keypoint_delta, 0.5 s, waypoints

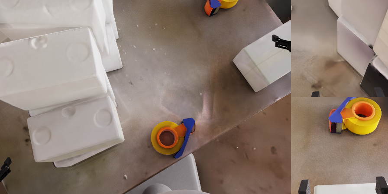R 411 718 355, -42 58 70, 85 -2 52, 71. L -399 733 -7, 20 60 78, 97 -4 -22, 60. Camera 997, 0 98 22, 100 0 0

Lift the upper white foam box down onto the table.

R421546475482488485450446516 L502513511459489515577483493
